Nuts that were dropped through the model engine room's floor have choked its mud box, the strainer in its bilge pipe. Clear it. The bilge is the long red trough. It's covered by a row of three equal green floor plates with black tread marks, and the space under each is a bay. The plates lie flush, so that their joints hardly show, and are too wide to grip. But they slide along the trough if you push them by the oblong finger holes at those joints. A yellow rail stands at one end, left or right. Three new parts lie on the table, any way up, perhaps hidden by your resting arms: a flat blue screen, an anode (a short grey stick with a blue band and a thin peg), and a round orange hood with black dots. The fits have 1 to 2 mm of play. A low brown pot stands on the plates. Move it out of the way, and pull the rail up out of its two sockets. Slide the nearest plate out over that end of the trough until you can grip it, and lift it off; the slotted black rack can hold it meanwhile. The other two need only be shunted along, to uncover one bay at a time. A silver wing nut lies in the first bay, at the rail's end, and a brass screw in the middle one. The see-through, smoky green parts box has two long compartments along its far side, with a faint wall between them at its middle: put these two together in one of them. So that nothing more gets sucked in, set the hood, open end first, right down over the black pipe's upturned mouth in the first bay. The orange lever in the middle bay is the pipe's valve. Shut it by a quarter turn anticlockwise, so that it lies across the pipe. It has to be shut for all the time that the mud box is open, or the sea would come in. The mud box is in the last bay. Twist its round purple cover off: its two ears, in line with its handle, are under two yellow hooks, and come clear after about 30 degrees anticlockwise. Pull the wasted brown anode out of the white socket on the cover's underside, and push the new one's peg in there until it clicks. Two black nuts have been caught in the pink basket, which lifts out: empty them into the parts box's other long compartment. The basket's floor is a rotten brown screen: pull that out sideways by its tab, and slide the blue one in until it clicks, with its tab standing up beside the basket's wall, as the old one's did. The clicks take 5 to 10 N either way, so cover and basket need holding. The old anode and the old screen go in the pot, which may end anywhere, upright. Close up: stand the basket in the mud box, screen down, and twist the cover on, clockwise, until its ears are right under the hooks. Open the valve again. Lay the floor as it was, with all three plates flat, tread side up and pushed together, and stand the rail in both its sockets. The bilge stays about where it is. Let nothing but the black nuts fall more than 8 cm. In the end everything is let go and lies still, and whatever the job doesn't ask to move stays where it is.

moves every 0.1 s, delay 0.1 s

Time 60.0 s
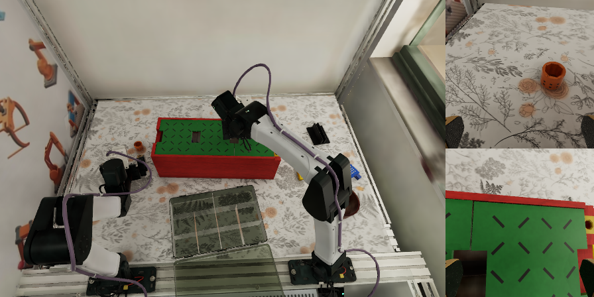C557 R523671389520579558597477498092 L413703376476543587597501525093

R505496491497499499500
R505500493
R505502495
R504499496
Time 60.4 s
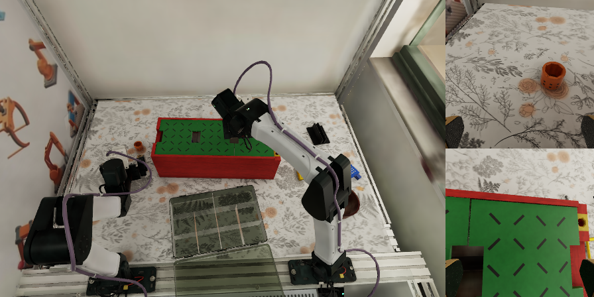C557 R525673387522580555597474499092 L413703376476543587597501525093

R502495499502499503500
R499491501503499504500
R498487502504499505500
R498483502505499505500
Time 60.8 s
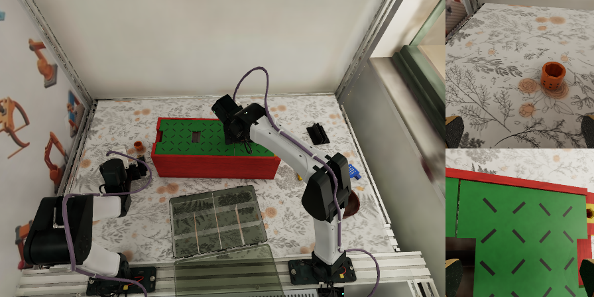C557 R525676386524581553596472499092 L413703376476543587597501525093

R499482501504499505500
R499481501504499504500
R499480501504499504500
R499480501504499504500
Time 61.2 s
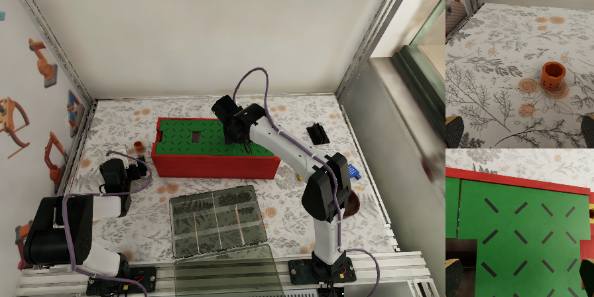C557 R525677386523581553596473500092 L413703376476543587597501525093

R499480501504499504500
R499480501504499504500
R499480501504499504500
R499481501504499504500
R499482501504499504500
R499485502504499503500
R499490503503500502500
R499493503
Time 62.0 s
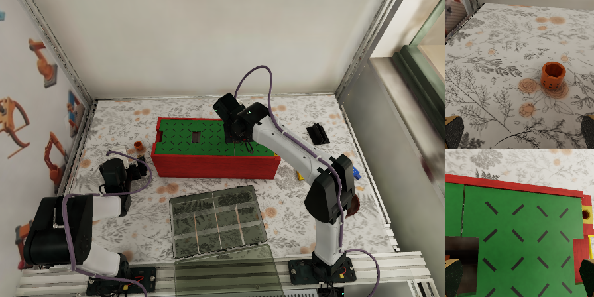C557 R525674386521581555597475499092 L413703376476543587597501525093

R499494503
R499493503
R499494503
R499494503
R499494503
R499494503
R499494503
R499493503
R499494502
R500496502
R501497501
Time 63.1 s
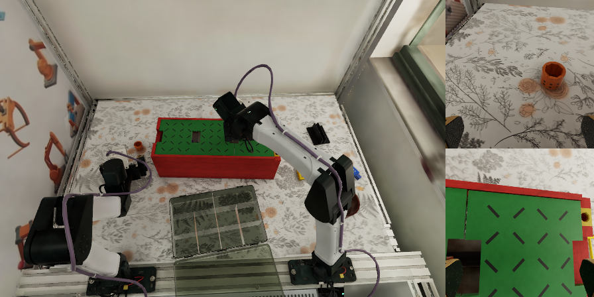C557 R525673386520580556597476499092 L413703376476543587597501525093

R501498501
R501498501
R501498501
R501498500
R501498500
R501498500
R501498500
R501498500
R501498500
R501501500
R502503501
R502510501
R503515500
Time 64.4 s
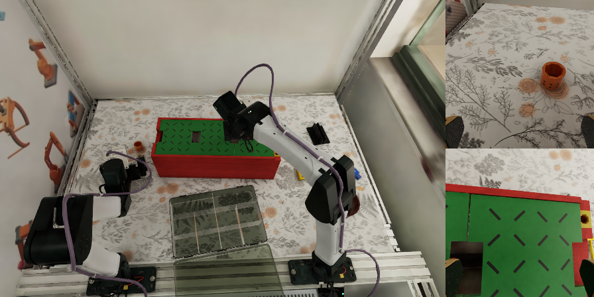C557 R524672387519580557597478499092 L413703376476543587597501525093

R503518499
R503518499
R502516500
R503516499
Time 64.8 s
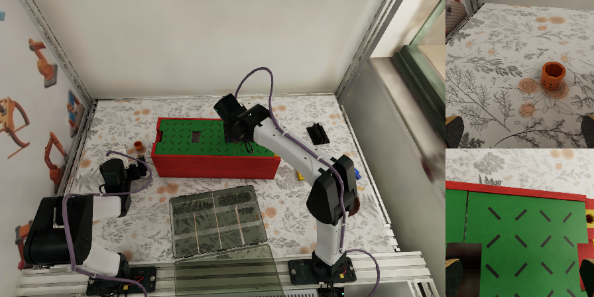C557 R525675387519579558597477498092 L413703376476543587597501525093

R503515499
R503514499
R502513499
R502511499
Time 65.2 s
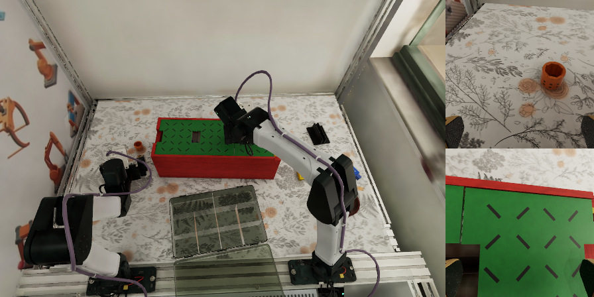C557 R525677387519579558597478498092 L413703376476543587597501525093

R503510498
R503509498
R503509497
R503509497
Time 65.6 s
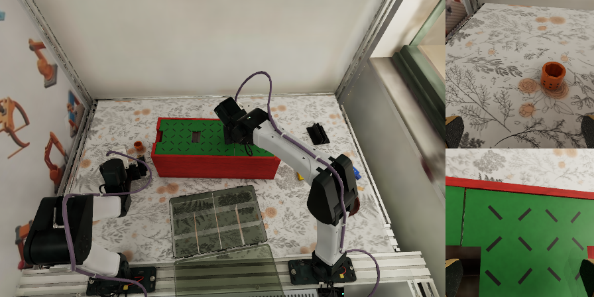C557 R524678387519579558598478498092 L413703376476543587597501525093

R503509497
R503509497
R503509497
R503509497
R504509497
R503508497
R503508497497500498500
R502508497497500498500
R502508497497500498500
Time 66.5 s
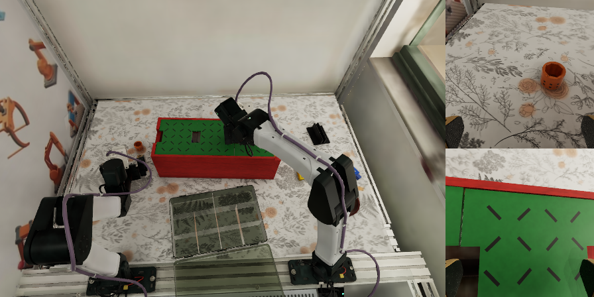C557 R525678387519579558598478498092 L413703376476543587597501525093

R503508497497500498500
R502508497497500498500
R502508497497500498500
R502508497497500498500
R502508497497500498500
R502508497497500498500
R503510496496500498500
R504513495495500497500
R504513495495500497500
R504513495495500497500
R504513495495500497500
R503510496497500498500
R501506497
R501506497
R501506498
R501506498
R501506498
R501506498
R501506498
R501506498
R501506498
R500506498
R500506498
R501506498
R501506498
R501505498
R501505498
R501505498
R502506498
R503505498
R506505498
R509506497
R513505497
R516505496
R517504496
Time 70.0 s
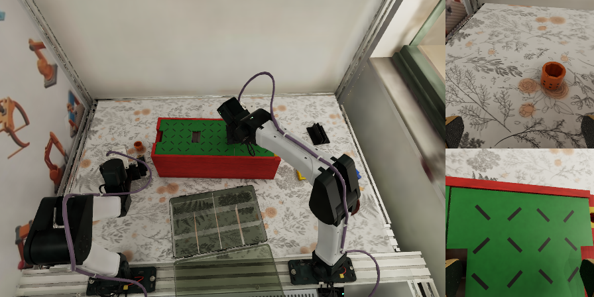C557 R528679387520580557597477497092 L413703376476543587597501525093

R517497498
R521496497
R522494496
R519493495
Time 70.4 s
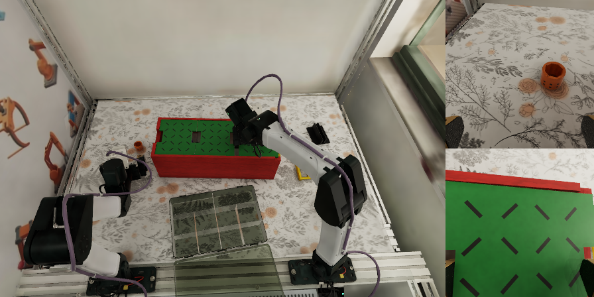C557 R534682387520581555597478497092 L413703376476543587597501525093

R516492496502498500500
R515492497502498500500
R514491497502498499500
R514491497502498498500
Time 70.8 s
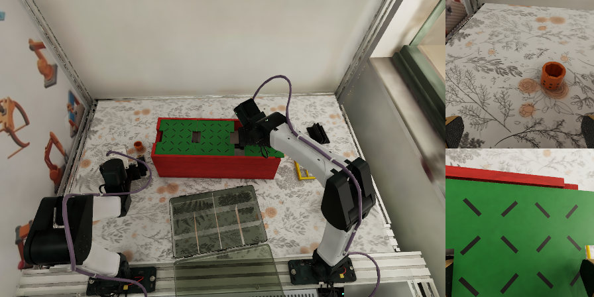C557 R538682387519581555598479498092 L413703376476543587597501525093

R511491498
R511492497
R513492497
R512492497
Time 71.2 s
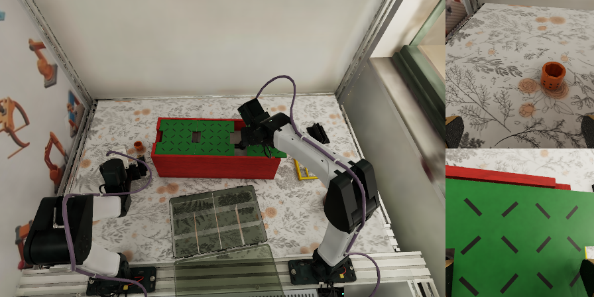C557 R539681387519581556598479498092 L413703376476543587597501525093

R510492497
R508492497
R507491497
R506492497
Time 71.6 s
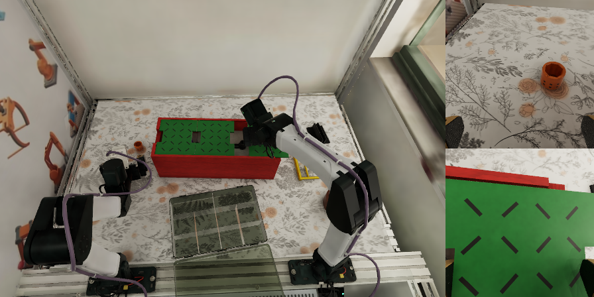C557 R541681387519581556598478499092 L413703376476543587597501525093

R505492498
R504492498
R504492498
R504492498
R504492498
R504492498
R504492498
R504493498
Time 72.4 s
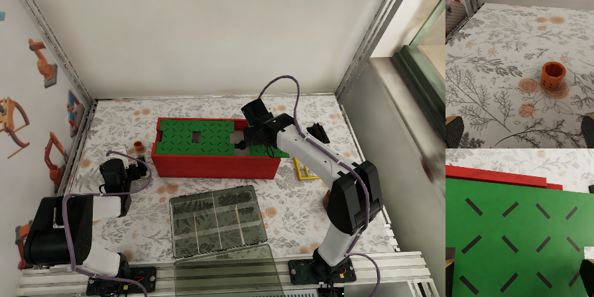C557 R541681387519581556598478499092 L413703376476543587597501525093

R502494499
R501496501
R500496502
R500497502
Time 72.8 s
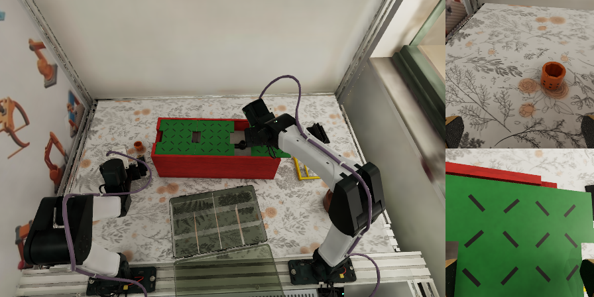C557 R542680386519581556597477500092 L413703376476543587597501525093

R500497502
R500497502
R500496502
R500496502
R500497502
R500497502
R500497502
R499493502
R499489502
R497479502
R494470502
R491460504503502503500
R488456506504502506500
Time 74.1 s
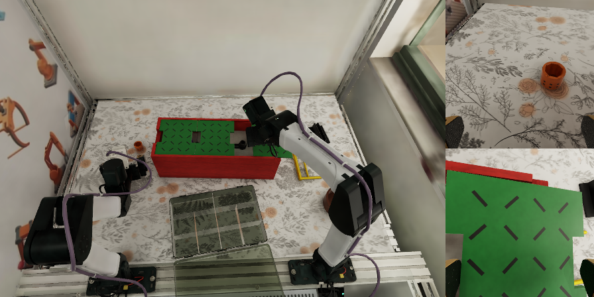C557 R543674385521581555597475500092 L413703376476543587597501525093

R490464504504504510500
R491475502504506514500
R494487499504508520500
R493486498506510527500
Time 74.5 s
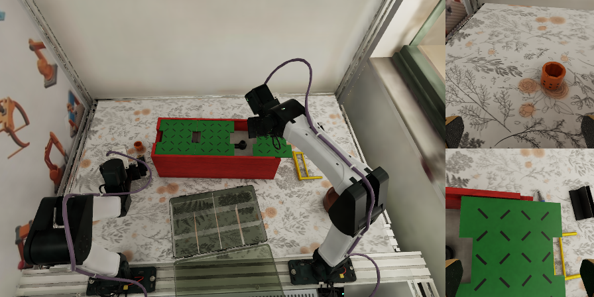C557 R543667384519582555598479497092 L413703376476543587597501525093

R495483498508511531500
R493483501510510533500
R489483505512509534500
R487484508513509535500
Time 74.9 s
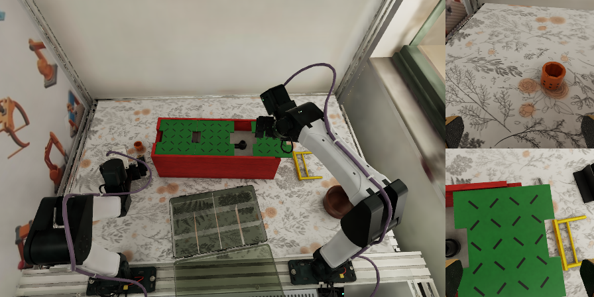C557 R549665379508584554599500485092 L413703376476543587597501525093

R485481510514509536500
R485478511515508537500
R485475512516507538500
R486473512516506538500
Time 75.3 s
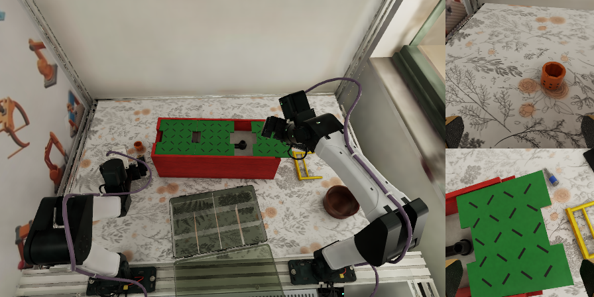C557 R551665376496582557594522475092 L413703376476543587597501525093

R486471512517505537500
R485470512517504536500
R486468511517503536500
R487466511518502536500
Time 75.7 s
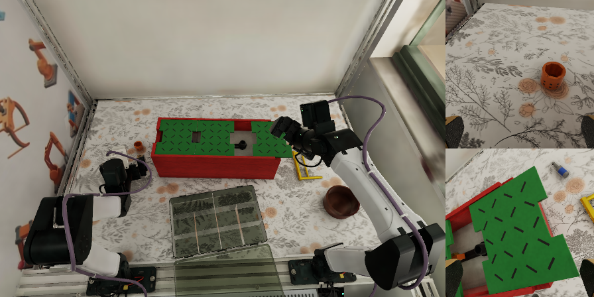C557 R554665373480574564580550467092 L413703376476543587597501525093

R489465510519500536460
R489464509520499536460
R490462508520497536477
R490461507521495536500
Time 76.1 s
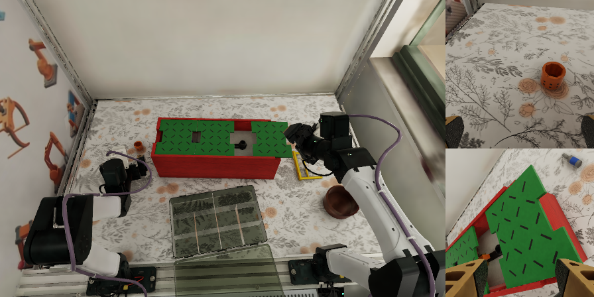C557 R557665371468564570563570465052 L413703376476543587597501525093

R491459506522493534500
R491459504522491532500
R492459502523488530500
R493460499523487529500
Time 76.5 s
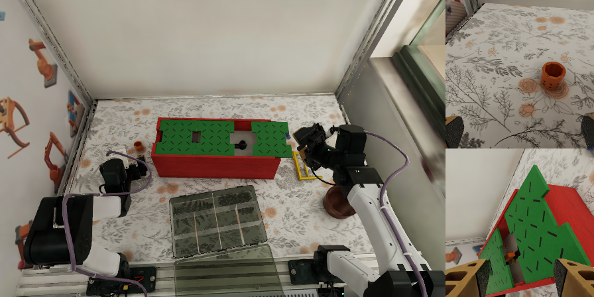C557 R560664369453545576536588470051 L413703376476543587597501525093

R493466497522485525500
R493469495522484522500
R492474494521484517500
R492479494521484514500
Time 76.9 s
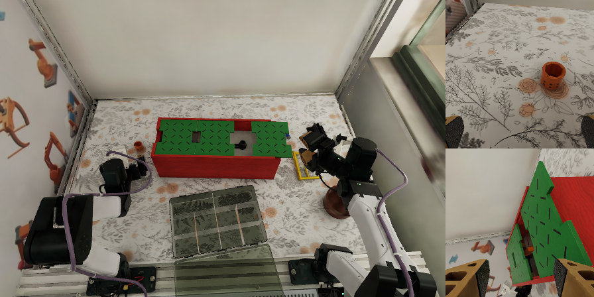C557 R563666368444529578517596477051 L413703376476543587597501525093

R491484495519485510500
R492490496517486508500
R493494496516487505500
R494498495515487504500
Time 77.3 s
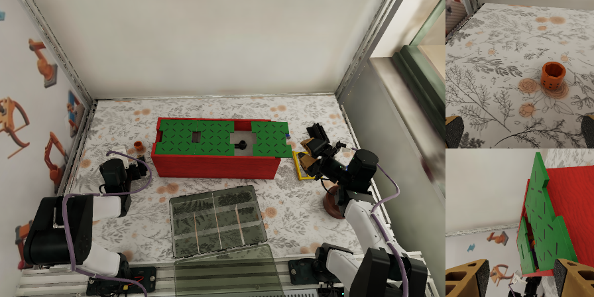C557 R564672366436516575506598484051 L413703376476543587597501525093

R494500495515487503500
R494501495515488502500
R493493495515489501500
R493489496515490500500
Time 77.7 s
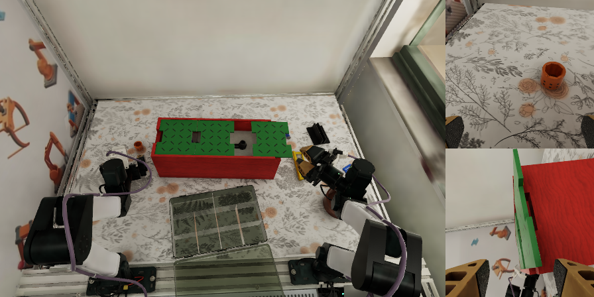C557 R564680365433512573501599485051 L413703376476543587597501525093

R493488496515490499500
R494492496513491499500
R494493496511491500500
R492491497511492499500
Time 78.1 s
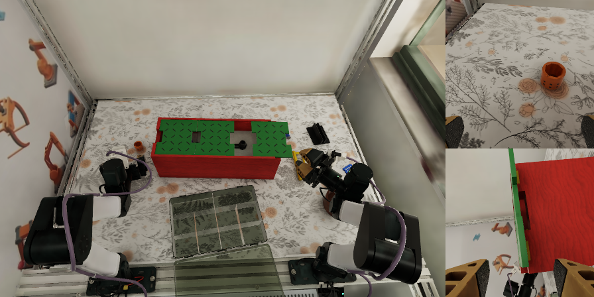C557 R564682365431508572500599489051 L413703376476543587597501525093

R491491498511492499500
R491493498510492499500
R491492498509492499500
R489490499509492499500
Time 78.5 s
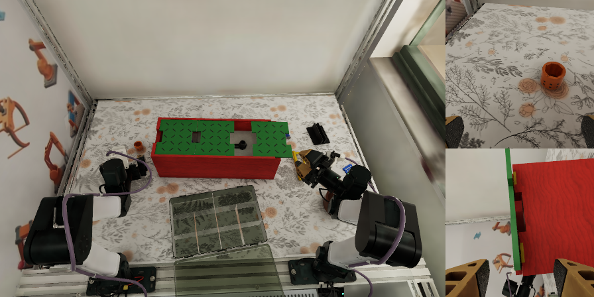C557 R565684366431506572500600491051 L413703376476543587597501525093

R488488499509492499500
R488489499508493499500
R489489498507493499500
R490489498507493499500
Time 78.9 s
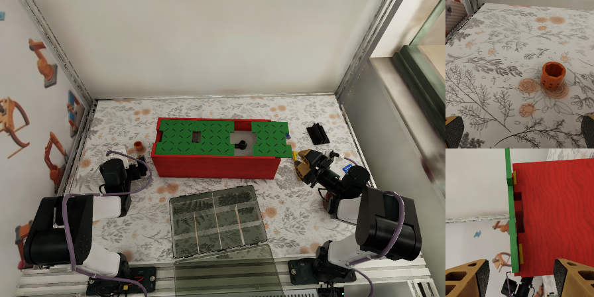C557 R564684366430505571500600492051 L413703376476543587597501525093

R491489498507494499500
R491489498507494499500
R491489498507494499500
R491489498507494499500
R491489498507494499500
R493490498507494499500
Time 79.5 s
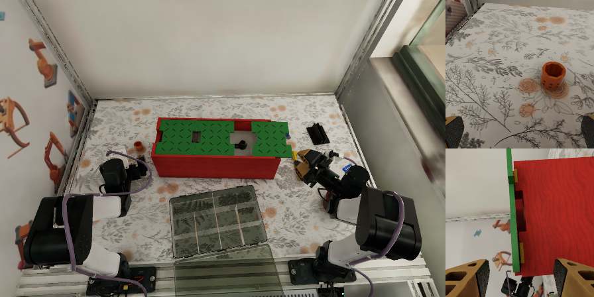C557 R563683366429505570500600493051 L413703376476543587597501525093

R495490499506495499500
R497491499506497499500
R498490500506498499500
R498491501505498499500
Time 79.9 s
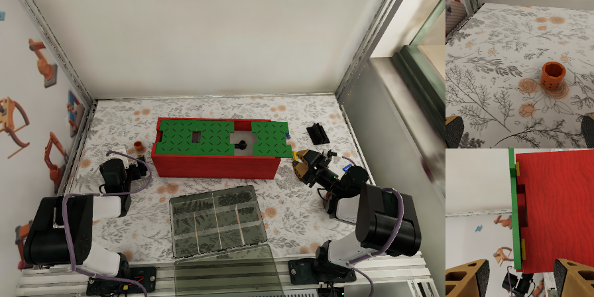C557 R562683366427503569499600494051 L413703376476543587597501525093

R498492500504498499500
R498493500504498498500
R498493500504498498500
R499493500504498498500
R499493500504498498500
R499493501504498498500
